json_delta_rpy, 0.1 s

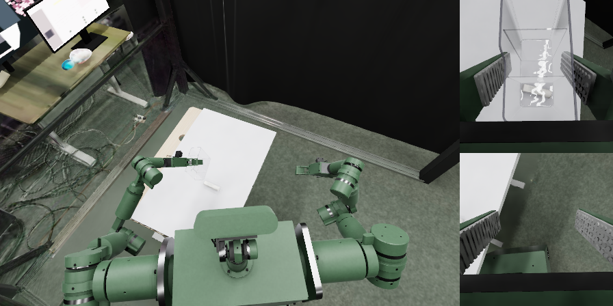R 392 -339 259, 40 12 -91, -11 -98 -18, 85. L 540 150 175, 41 -51 -76, -28 -86 43, 60. Camera -113 14 1265, 54 -3 -84, -8 -100 -2

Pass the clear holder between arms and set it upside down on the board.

{"right": {"position": {"x": 8.6, "y": 10.2, "z": 8.8}, "rotation": {"roll": 1.9, "pitch": -1.2, "yaw": -1.0}}, "left": {"position": {"x": 3.5, "y": -6.3, "z": 11.0}, "rotation": {"roll": -3.7, "pitch": 1.2, "yaw": 0.4}, "grip": 0.54}}
